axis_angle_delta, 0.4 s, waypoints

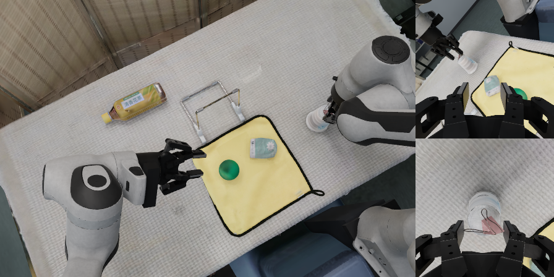R 370 -265 119, 0 0 -100, -72 70 0, 50. L 374 151 231, -22 -86 -47, -64 49 -59, 41. Camera 233 195 1018, 23 -12 -97, -44 -90 0

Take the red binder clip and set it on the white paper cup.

right position: 0.3 0.0 -0.9; rotation: 0.01 -0.32 -0.95 0.4; gripper: 1.5
left position: 0.0 0.0 0.0; rotation: 0.99 -0.11 0.11 0.1; gripper: 4.1
